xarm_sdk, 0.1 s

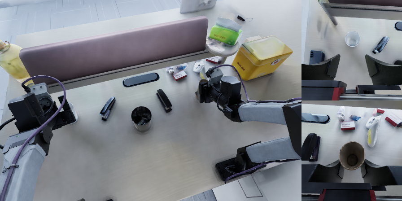R 356 -294 67, 88 8 -46, 9 -100 0, 47. L 353 337 165, 78 6 -63, 7 -100 0, 86. Camera -24 80 747, 50 -15 -85, -29 -96 0
right.set_servo_cartesian([355.8, -294.3, 67.2, -179.7, -62.7, 5.1])
right.set_gripper_position(455)
left.set_servo_cartesian([352.5, 337.4, 165.1, -179.7, -51.3, 3.8])
left.set_gripper_position(837)

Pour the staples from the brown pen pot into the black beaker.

right.set_servo_cartesian([371.9, -300.7, 71.0, -180.2, -68.2, 2.4])
right.set_gripper_position(395)
left.set_servo_cartesian([352.4, 337.3, 164.9, -179.8, -51.3, 3.8])
left.set_gripper_position(848)
